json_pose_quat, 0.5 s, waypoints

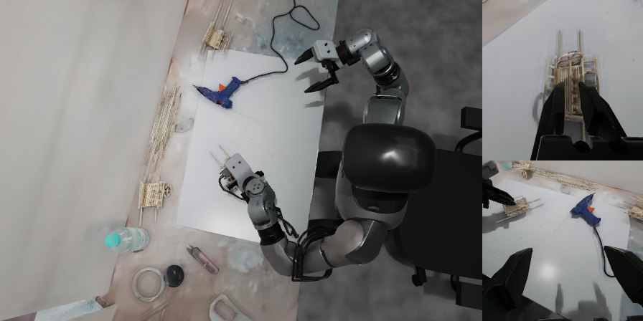R 177 -265 183, 72 39 -58, 45 -89 -4, 82. L 306 7 49, 50 -41 -76, -62 -78 1, 17. Camera 249 185 978, 5 -22 -97, -98 -22 0
{"right": {"position": [0.177, -0.265, 0.183], "rotation": [0.123, -0.868, -0.196, -0.440], "gripper": 0.082}, "left": {"position": [0.306, 0.007, 0.049], "rotation": [0.118, 0.887, -0.306, 0.323], "gripper": 0.017}}

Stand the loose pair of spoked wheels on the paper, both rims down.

{"left": {"position": [0.317, -0.002, 0.028], "rotation": [0.113, 0.890, -0.304, 0.322], "gripper": 0.016}}
